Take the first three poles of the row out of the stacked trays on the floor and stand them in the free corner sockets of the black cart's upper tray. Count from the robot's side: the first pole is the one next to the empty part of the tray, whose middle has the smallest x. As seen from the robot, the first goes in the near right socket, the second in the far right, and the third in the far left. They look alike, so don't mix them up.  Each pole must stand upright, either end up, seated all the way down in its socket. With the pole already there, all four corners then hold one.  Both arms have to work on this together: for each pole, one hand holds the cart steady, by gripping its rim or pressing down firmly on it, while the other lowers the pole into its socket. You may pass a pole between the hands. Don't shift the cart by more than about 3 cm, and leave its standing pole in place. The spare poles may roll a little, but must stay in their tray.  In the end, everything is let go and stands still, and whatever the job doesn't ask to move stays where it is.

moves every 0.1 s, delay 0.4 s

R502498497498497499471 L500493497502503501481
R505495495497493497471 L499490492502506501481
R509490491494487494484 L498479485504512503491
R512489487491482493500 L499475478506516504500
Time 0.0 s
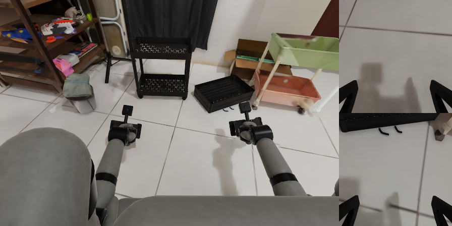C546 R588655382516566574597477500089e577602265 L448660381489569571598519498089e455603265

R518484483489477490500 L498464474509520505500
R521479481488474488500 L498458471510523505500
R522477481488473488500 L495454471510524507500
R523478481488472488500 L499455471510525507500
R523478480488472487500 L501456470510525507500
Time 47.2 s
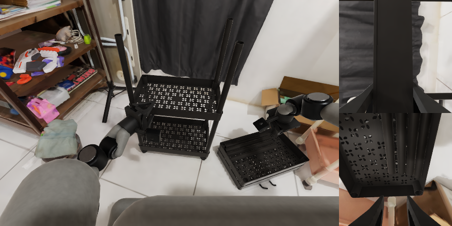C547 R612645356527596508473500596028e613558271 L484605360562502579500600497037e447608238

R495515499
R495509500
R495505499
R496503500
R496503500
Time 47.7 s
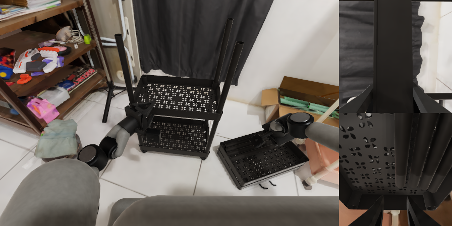C547 R613657354534594509471501596028e610564271 L484605360562502579500600497037e447608238

R496503500
R496503500
R497502499
R499502499
hold
hold
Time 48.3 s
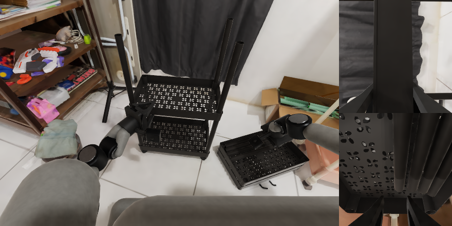C547 R612658354533594510470501595028e610565271 L484605360562502579500600497037e447608238

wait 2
R499506501
R498513502
R497517501
R497518501
R499514502
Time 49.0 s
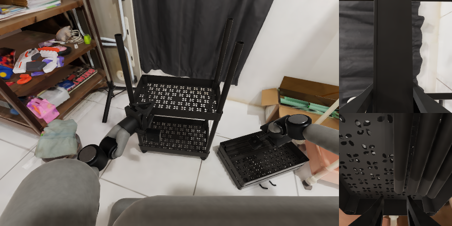C547 R612659354533594510470501595028e609566271 L484605360562502579500600497037e447608238

R500511502
R499509502
R500508501
R500508500
R501507500
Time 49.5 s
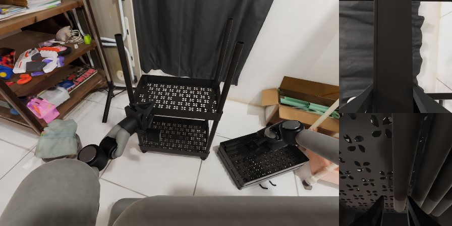C547 R612667354533594509470501595028e606571273 L484605360562502579500600497037e447608238

R500503501501501500472
R500501500500501500472
R500501498500500500484
R500501499500500500484
R500501499500501500484
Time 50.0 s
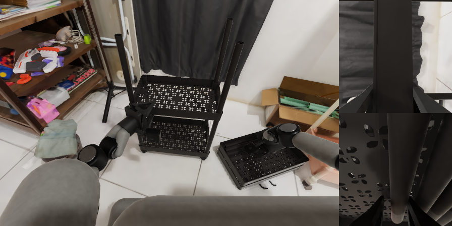C547 R612670355533594510469500595017e605573273 L484605360562502579500600497037e447608238

hold
R499501498
R499501498
R500501498
hold
R502493500
R503486501
R507469503500501500490
R510456505500502501490
R504440507501506504490
R497432506502510506490
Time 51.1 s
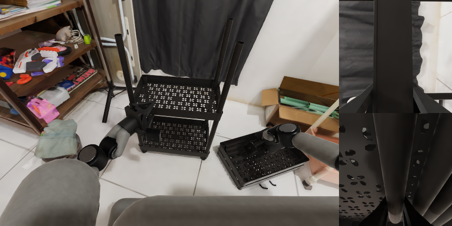C547 R611669354532594510469500595017e606571272 L484605360562502579500600497037e447608238

R490429505502513508490
R488430504502515510490
R486432503502515510490
R486432501502515510490
R485433501502515510490
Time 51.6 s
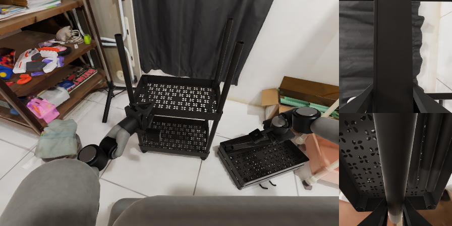C547 R607642353520598504486498599017e614556268 L484605360562502579500600497037e447608238

R485432502502515510490
R484432501501515511490
R483432501501515511490
R482432502503513510490
R480432503504512509490
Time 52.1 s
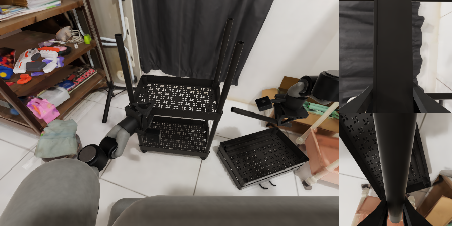C547 R598614352501600502512497599017e618541266 L484605360562502579500600497037e447608238

R478434510506507508490
R475436517509502507490
R472439521510498506490
R469441522511496505490
R470440524512496505490
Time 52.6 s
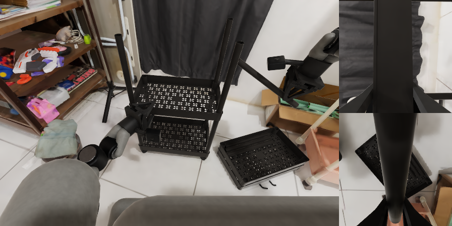C547 R589584353484598507535499594017e617529265 L484605360562502579500600497037e447608238

R473438525513496505490
R471438525512496505490e487486517
R471439524512496505490e485482518
R466439523513495504490
R461442521514495504490
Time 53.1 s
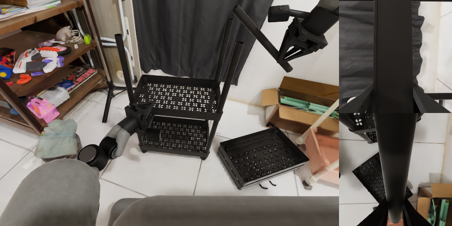C547 R574557363474594523530485594017e614525271 L484605360562502579500600497037e447608238

R449462513514495503490
R440479507514496503490
R434493500513495502490
R434501498513495501490
R434505496512496501490
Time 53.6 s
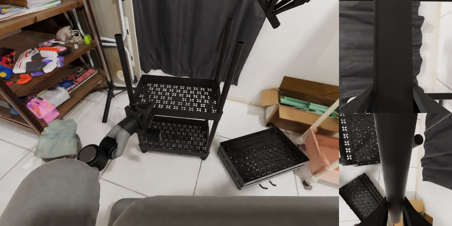C547 R557532374465585540527468591017e607523281 L484605360562502579500600497037e447608238

R435507496511496501490e476511524
R434504496512496501490
R434502495512496501490
R433502497511498503490
R435508499509500505490
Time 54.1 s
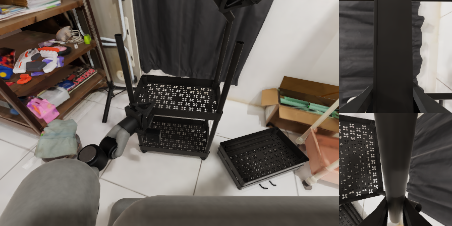C547 R525534375460574554522451584017e598529292 L484605360562502579500600497037e447608238

R448524509500507511490
R462541518491515516490
R471551522486518518490
R471549519485517519490
R474544521486518520490
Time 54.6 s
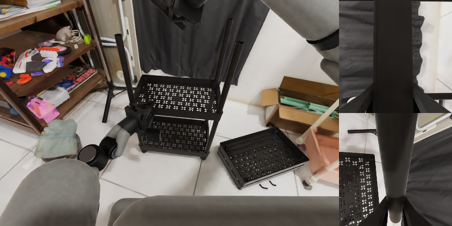C547 R495540375455562565528441576017e579542304 L484605360562502579500600497037e447608238

R474546521486518519490
R476543517487515517490e448531487
R478535515489513515490
R482524513492511512490
R484518510493509510490
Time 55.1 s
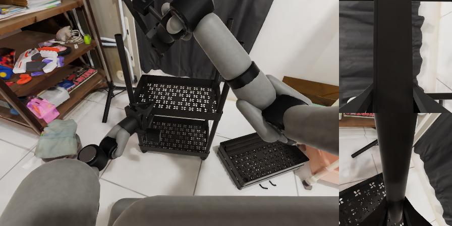C547 R483567387457564564567476570017e552567306 L484605360562502579500600497037e447608238

R491513506497504506490
R497511503
R500509502
R500508502
R500504502
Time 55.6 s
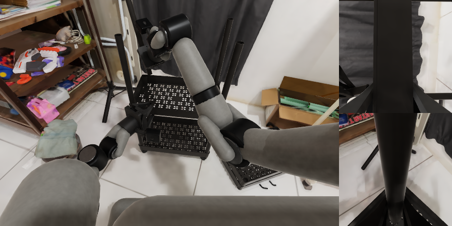C547 R476582393456565561581500558017e535576300 L484605360562502579500600497037e447608238

hold
R501498502
R500498502
R500498502
R500498501
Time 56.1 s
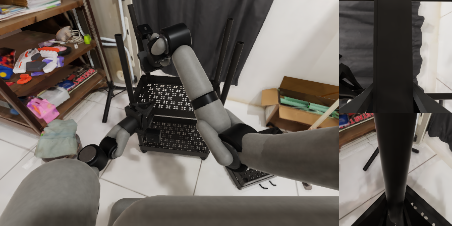C547 R476585393455565561581502558017e534578299 L484605360562502579500600497037e447608238

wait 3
R497500507501502500490
R494501513
R489503517
R489499522
R489498518
R489497513
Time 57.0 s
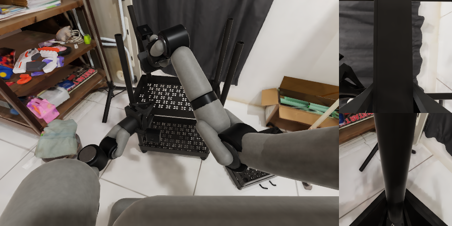C547 R475587395457565562582499557017e534576300 L484605360562502579500600497037e447608238

R492499508
R494503504
R496507501
R498509500e505498503
R499507500e507498503
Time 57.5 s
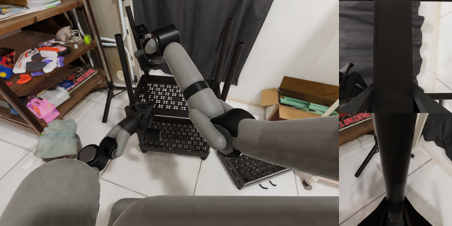C547 R472588404458565564583498556017e530570303 L484605360562502579500600497037e447608238

R504508501
R502506502
R501507502
R500507502
R500505502
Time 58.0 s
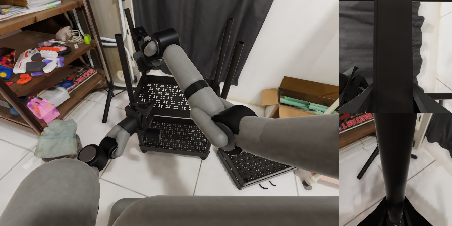C547 R470590405456564564582500557017e531568304 L484605360562502579500600497037e447608238

R502503502
R502502502
R502502502
R502502502
R502502501
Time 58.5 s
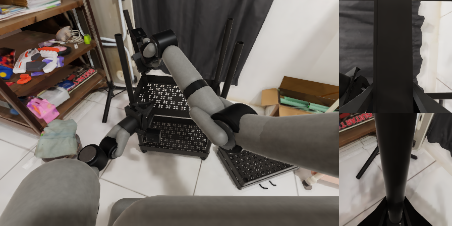C547 R469592405456564563582499558017e531568304 L484605360562502579500600497037e447608238

R502502501
R503502501
R502501502
R502501502e503497502
R502501501
R503502501
R503502500
